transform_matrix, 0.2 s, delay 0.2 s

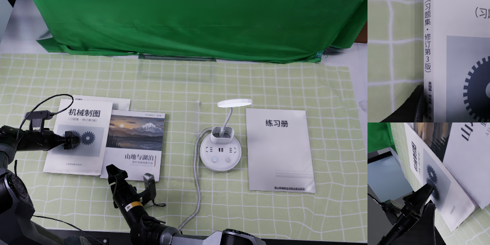R 219 237 62, 67 60 -44, -51 -5 -86, 77. L 335 431 26, 32 -27 -91, 2 -96 29, 98. Camera 54 17 949, 38 2 -93, 8 -100 1
right matrix: 0.535 -0.512 0.672 0.219 -0.800 -0.053 0.598 0.237 -0.271 -0.857 -0.438 0.062; gripper: 0.077
left matrix: 0.946 0.020 0.325 0.335 0.111 -0.957 -0.267 0.431 0.305 0.289 -0.907 0.026; gripper: 0.098

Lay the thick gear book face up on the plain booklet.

right matrix: 0.572 -0.434 0.696 0.216 -0.787 -0.052 0.615 0.262 -0.231 -0.900 -0.371 0.061
left matrix: 0.970 0.033 0.242 0.325 0.114 -0.939 -0.326 0.358 0.217 0.343 -0.914 0.026; gripper: 0.097
